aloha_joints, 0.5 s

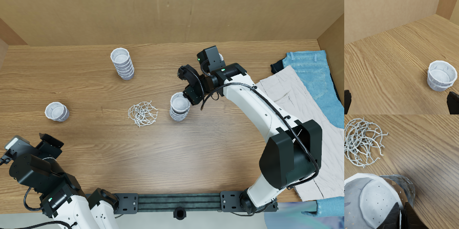R joints 22 109 86 -47 -23 -21, 385 -34 147, 16 47 -87, 73 -64 -22, 6. L joints 46 38 20 -4 -6 -3, 185 471 198, 56 74 -38, 80 -60 1, 90. Camera 75 32 801, 33 -2 -94, -2 -100 1
[0.811, 0.669, 0.351, -0.077, -0.108, -0.050, 0.99, 0.377, 1.899, 1.505, -0.812, -0.400, -0.359, 0.06]

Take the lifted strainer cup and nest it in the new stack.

[0.923, 0.681, 0.353, -0.082, -0.005, 0.007, 1.00, 0.377, 1.899, 1.504, -0.812, -0.402, -0.360, 0.00]
